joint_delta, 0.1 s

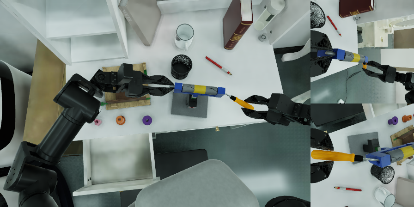R joints 53 -63 -44 -141 -23 41 48, 327 -311 188, 35 42 -83, 89 -43 16, 22. L joints -34 39 -41 -104 30 22 -57, 416 -37 231, -6 -94 -35, -100 7 -1, 11. Camera 201 41 1003, 20 -2 -98, -10 -99 0

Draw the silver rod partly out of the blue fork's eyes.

R518516495498512495508478 L500500500500501499501489
